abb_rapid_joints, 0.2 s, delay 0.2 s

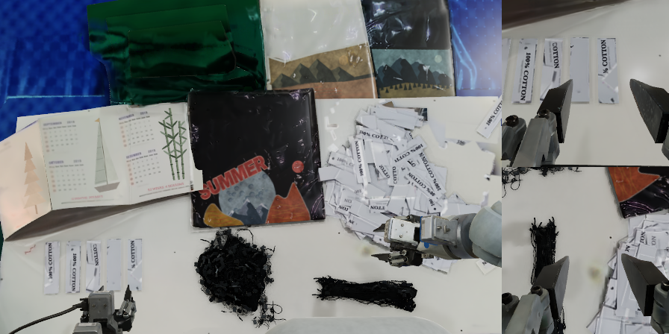R joints -40 17 -39 111 20 -17 -32, 267 -179 147, 7 50 -86, 99 -13 0, 48. L joints 126 -69 -41 -116 -25 13 -2, 184 340 113, 64 3 -77, 4 -100 0, 50. Camera 102 71 1408, 25 0 -97, -1 -100 0
T_ROB_R: MoveAbsJ [-39.6,17.1,-39.1,110.8,20.2,-17.2,-31.6], vmax, fine, tool0;
T_ROB_R: g_MoveTo 47.6;
T_ROB_L: MoveAbsJ [126.3,-68.9,-40.7,-115.6,-25.0,12.9,-2.0], vmax, fine, tool0;
T_ROB_L: g_MoveTo 49.7;

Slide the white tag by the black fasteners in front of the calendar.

Stop;
